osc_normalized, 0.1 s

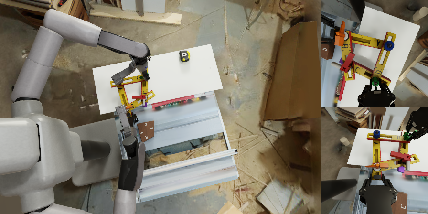R 330 110 57, -3 64 -77, 100 6 0, 36. L 458 298 83, 0 -1 -100, -32 95 -1, 26. Camera 460 -84 1135, 4 18 -98, 97 -23 0

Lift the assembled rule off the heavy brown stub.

[-0.003, 0.057, -0.016, 0.000, 0.000, 0.000, 0.18, 0.001, 0.054, -0.016, 0.000, 0.000, 0.000, 0.45]
